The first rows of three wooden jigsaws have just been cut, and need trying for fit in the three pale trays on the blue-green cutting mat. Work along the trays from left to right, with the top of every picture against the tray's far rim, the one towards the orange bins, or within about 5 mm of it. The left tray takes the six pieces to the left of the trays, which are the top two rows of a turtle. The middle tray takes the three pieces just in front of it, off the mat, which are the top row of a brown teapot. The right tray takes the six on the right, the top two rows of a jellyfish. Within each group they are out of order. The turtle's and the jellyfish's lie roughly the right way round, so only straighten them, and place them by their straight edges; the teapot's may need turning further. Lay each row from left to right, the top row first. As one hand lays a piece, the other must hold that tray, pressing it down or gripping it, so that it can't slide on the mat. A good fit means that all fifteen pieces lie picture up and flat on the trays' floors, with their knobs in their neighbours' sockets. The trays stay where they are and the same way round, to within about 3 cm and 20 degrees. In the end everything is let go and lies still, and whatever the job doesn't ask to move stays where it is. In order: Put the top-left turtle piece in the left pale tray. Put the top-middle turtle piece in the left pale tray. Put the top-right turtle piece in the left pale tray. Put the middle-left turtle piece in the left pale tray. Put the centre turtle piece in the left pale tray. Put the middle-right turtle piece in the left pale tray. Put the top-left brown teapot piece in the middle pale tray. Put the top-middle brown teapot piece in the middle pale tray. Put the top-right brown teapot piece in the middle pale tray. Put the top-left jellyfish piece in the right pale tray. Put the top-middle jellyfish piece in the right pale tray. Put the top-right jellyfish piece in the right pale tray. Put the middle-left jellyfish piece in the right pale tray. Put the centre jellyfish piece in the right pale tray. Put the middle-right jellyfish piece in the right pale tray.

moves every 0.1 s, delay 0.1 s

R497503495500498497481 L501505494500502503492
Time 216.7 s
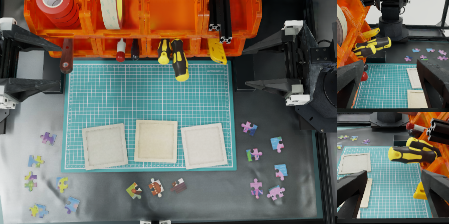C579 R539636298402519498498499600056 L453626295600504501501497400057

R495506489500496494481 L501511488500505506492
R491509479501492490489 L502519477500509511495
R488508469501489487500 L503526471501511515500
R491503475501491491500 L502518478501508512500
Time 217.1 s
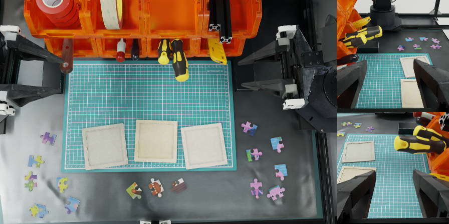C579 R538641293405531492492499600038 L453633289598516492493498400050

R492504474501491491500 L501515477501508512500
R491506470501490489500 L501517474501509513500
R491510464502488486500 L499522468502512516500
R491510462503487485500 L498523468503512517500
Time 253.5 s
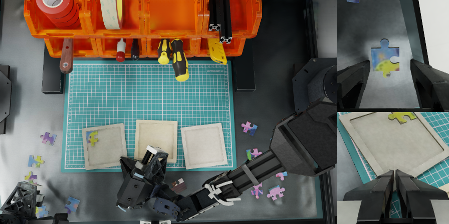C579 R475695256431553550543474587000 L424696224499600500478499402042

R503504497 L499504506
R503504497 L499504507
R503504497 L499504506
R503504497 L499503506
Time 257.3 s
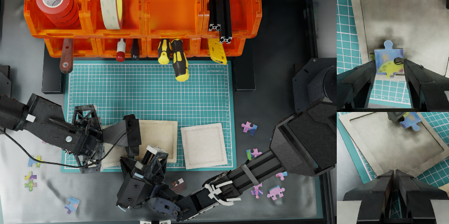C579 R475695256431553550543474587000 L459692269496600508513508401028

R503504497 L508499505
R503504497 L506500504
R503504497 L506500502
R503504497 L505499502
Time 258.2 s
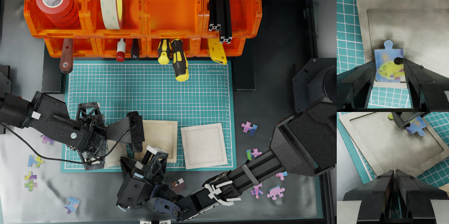C579 R475695256431553550543474587000 L460693271496600508513508401028

R503504497 L502499501
R503504497 L502499500
R503504497
R503504497
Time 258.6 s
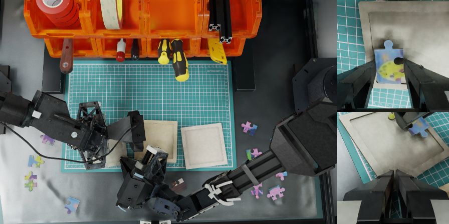C579 R475695256431553550543474587000 L461692271497600508513508401028

R503504497
R503504497
R503504497
R503504497
R503504497 L503500501
R503504497 L506501501
R503504497 L508502502
R503504497 L508503503
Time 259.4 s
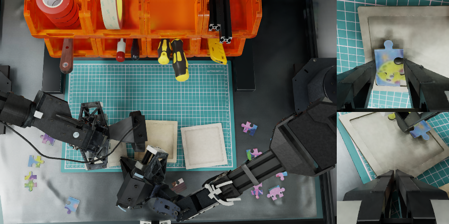C579 R475695256431553550543474587000 L463693271497600508512508401028

R503504497 L505502502
R503504497 L503501502
R503504497 L501501501
R503504497 L501501502
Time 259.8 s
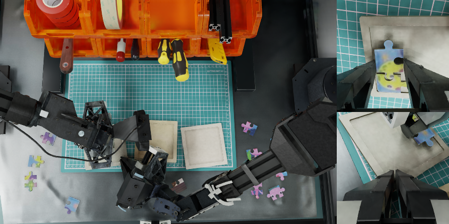C579 R475695256431553550543474587000 L464693271497600508512508401028

R503504497 L501502502
R503504497 L500502502
R503504497 L500502502
R503504497 L500502501
R503504497 L500502500
R503504497 L500502501
R503504497
R503504497
R503504497
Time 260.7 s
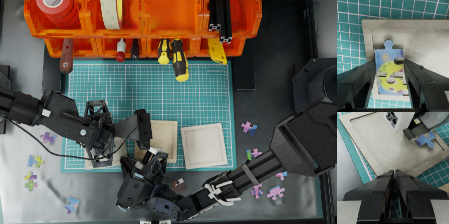C579 R475695256431553550543474587000 L464694272497600508513508401028

R503504497
R503504497
R503504497
R503504497
R503504497
R503504497
R503504497
R503504497
R503504497
R503504497 L499497499
R503504497 L499494499
R503504497 L496494498
R503504497 L494495496
R503504497 L493495494
R503504497 L493496494
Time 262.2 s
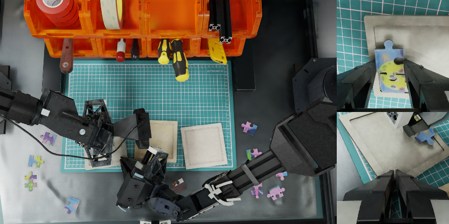C579 R475695256431553550543474587000 L463694272496600508513509401028

R503504497 L495496493
R503504497 L496497494
R503504497 L498498496
R503504497 L500498498
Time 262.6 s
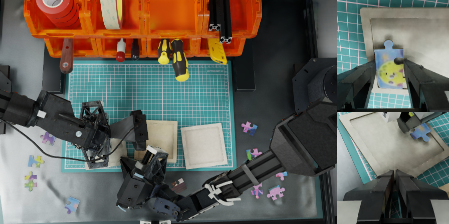C579 R475695256431553550543474587000 L462694271496600508513509401028

R503504497 L501498500
R503504497
R503504497 L500498500
R503504497 L500499501
R503504497
R503504497 L500500501
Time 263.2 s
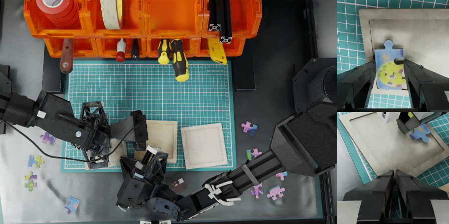C579 R475695256431553550543474587000 L462694271497600508512508401028

R503504497
R503504497 L499501501
R503504497
R503504497
R503504497
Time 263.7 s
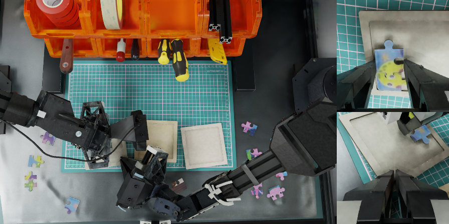C579 R475695256431553550543474587000 L462694271497600508513508401028

R503504497
R503504497
R503504497
R503504497
R503504497
R503504497
R503504497
R503504497
R503504497
R503504497
R503504497 L501500500500501500514
R503504497 L501500500500501500509
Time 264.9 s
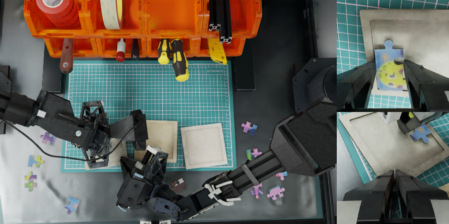C579 R475695256431553550543474587000 L462694272497600508512508401032

R503504497 L500500500500500500505
R503504497
R503504497
R503504497
R503504497
R503504497
R503504497
R503504497
R503504497
R503504497
R503504497
R503504497
R503504497
R503504497
R503504497
R503504497
R503504497
R503504497 L501495500
R503504497 L501491500
R503504497 L491487496499506500515
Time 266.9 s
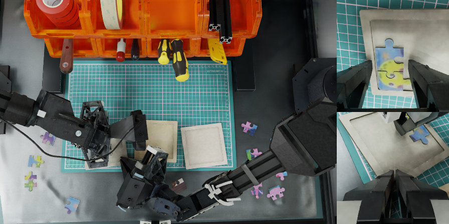C579 R475695256431553550543474587000 L461694272496600508512509401037

R503504497 L482483491497512499515
R503504497 L475486479497513499509
R503504497 L472491468498513500500
R503504497 L473493461498513500500
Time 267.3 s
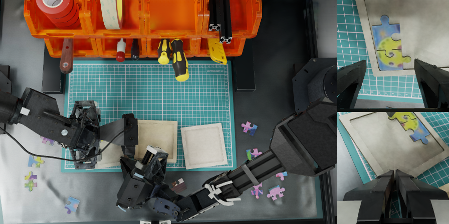C579 R475695256431553550543474587000 L455690268497600506500506400051

R503504497 L481495472499509500500
R503504497 L486499472499508500500
R503504497 L488501467498508501500
R503504497 L486502458498511500500
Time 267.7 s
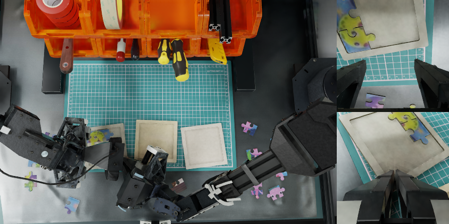C579 R475695256431553550543474587000 L450689258497600505489505401051

R503504497 L490502467498508500500
R503504497 L494503466498508500500
R503504497 L497504462498508500500
R503504497 L495506457498510500500
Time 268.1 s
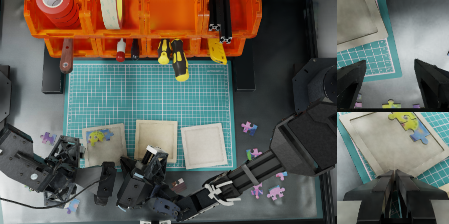C579 R475695256431553550543474587000 L447690247497600504480503402051

R503504497 L495504464498508500500
R503504497 L498504470499507500500
R503504497 L500505474499506500500
R503504497 L500504475499506500500
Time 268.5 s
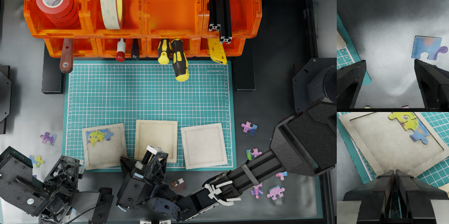C579 R475695256431553550543474587000 L446692237497600503472502404051

R503504497 L498503477499506499500
R503504497 L499502481499505499500
R503504497 L499502483498504499500
R503504497 L500501485499503500500
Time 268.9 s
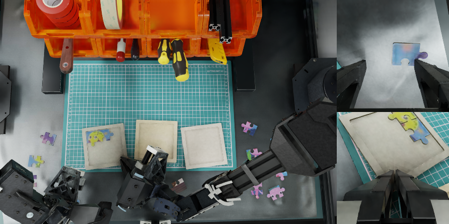C579 R475695256431553550543474587000 L445693232498600502468501405051

R503504497 L499501485499503500500
R503504497 L499501485499504500500
R503504497 L499501485499504500500
R503504497 L498500488499503500500
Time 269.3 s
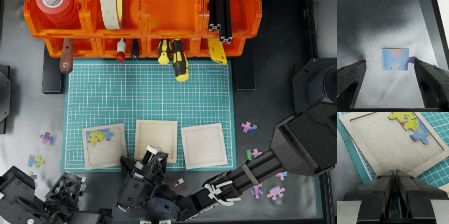C579 R475695256431553550543474587000 L446694229498600502465501406051

R503504497 L499499491
R503504497 L499499493
R503504497 L499499494
R503504497 L499498494
R503504497 L498499494
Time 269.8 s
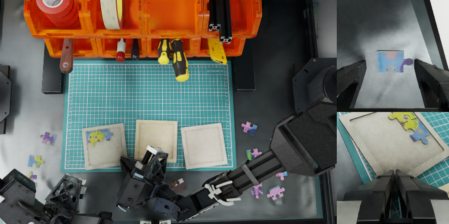C579 R475695256431553550543474587000 L446694228498600501465501406051

R503504497 L499499495
R503504497 L499500498
R503504497
R503504497
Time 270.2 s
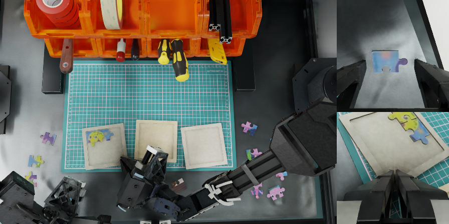C579 R475695256431553550543474587000 L445694227498600501464500407052

R503504497
R503504497
R503504497
R503504497
R503504497 L500503501
R503504497 L499506501
R503504497 L499507501
R503504497 L498507502
R503504497 L497507504
R503504497 L497506504
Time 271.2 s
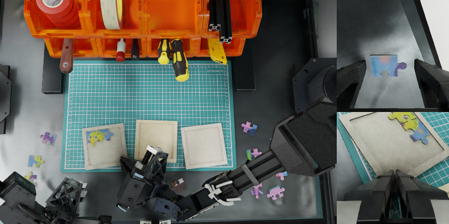C579 R475695256431553550543474587000 L446695227499600500464500407051

R503504497 L497504504
R503504497 L497503504
R503504497 L497503504
R503504497 L498502503
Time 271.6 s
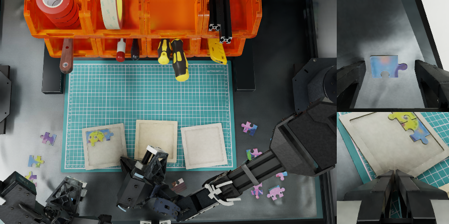C579 R475695256431553550543474587000 L446696227498600500464500407051

R503504497 L498502503501500500483
R503504497 L498502503501500500483
R503504497 L498502502500500501489
R503504497 L499502502
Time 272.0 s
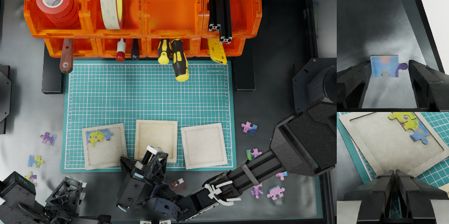C579 R475695256431553550543474587000 L445696227499600500463500407038

R503504497 L499502502
R503504497 L499502502
R503504497 L499498502
R503504497 L499494502
R503504497 L499492509501497500500
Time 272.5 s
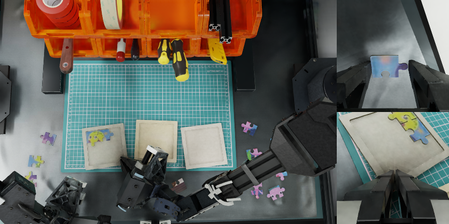C579 R475695256431553550543474587000 L445696227498600500463500407038

R503504497 L500491515501495500500
R503504497 L502487527501492499500
R503504497 L504483536500489499500
R503504497 L505484533500489499500
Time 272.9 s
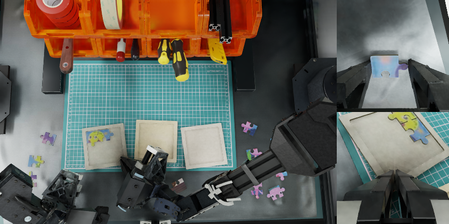C579 R475695256431553550543474587000 L444694235497600502468501405038

R503504497 L506486535500489499500
R503504497 L506488537501489499500
R503504497 L506489537501490499500
R503504497 L511491538500489498500
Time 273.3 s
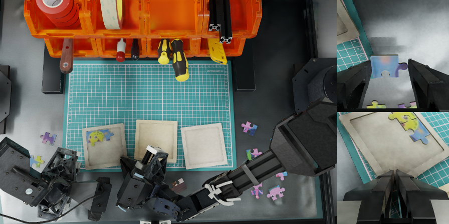C579 R475695256431553550543474587000 L445691247497600503480503402038

R503504497 L514492539500489499500
R503504497 L515493535501490499500
R503504497 L521496533501490499500
R503504497 L526498531501490499500
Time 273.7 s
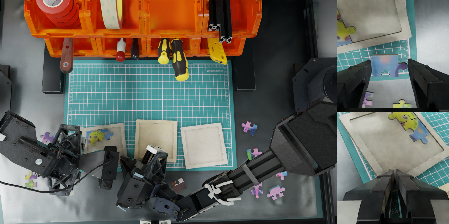C579 R475695256431553550543474587000 L449689258496600504491504400038

R503504497 L527499528501490499500
R503504497 L532501523501490498500
R503504497 L533502517501491498500
R503504497 L533502513501492498500
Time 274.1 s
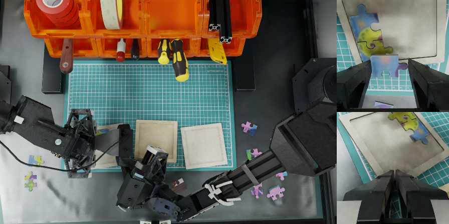C579 R475695256431553550543474587000 L457691266496600505501505400038

R503504497 L529501511501493499500
R503504497 L519499508500495499500
R503504497 L516499506500495499500
R503504497 L517498504500496499500
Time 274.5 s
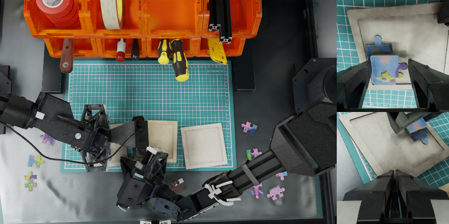C579 R475695256431553550543474587000 L463692269496600505507506400038

R503504497 L518498503500496499500
R503504497 L516498504500496498500
R503504497 L515498504500496498500
R503504497 L515498504500496498500
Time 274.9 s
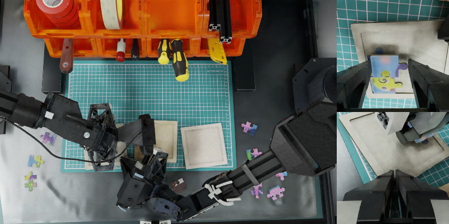C579 R475695256431553550543474587000 L467692269496600506509506401038

R503504497 L514497504500497498500
R503504497 L511498505
R503504497 L508499505
R503504497 L507498504
